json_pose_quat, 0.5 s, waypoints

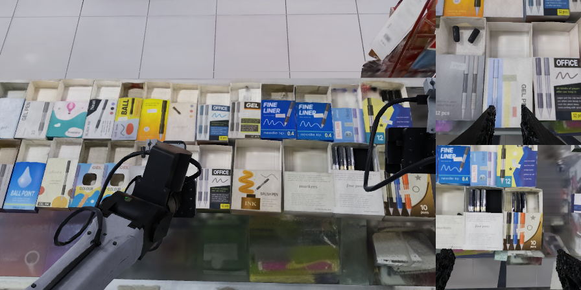R 314 -258 206, 44 -1 -90, -2 -100 0, 94. L 298 154 84, 55 0 -84, -1 -100 -1, 26. Camera -16 19 846, 47 6 -88, 3 -100 -5
{"right": {"position": [0.314, -0.258, 0.206], "rotation": [0.004, 0.975, -0.011, 0.223], "gripper": 0.094}, "left": {"position": [0.298, 0.154, 0.084], "rotation": [0.003, -0.958, 0.007, -0.287], "gripper": 0.026}}

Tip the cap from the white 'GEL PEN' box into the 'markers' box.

{"left": {"position": [0.372, 0.151, 0.066], "rotation": [0.001, -0.957, 0.006, -0.288]}}
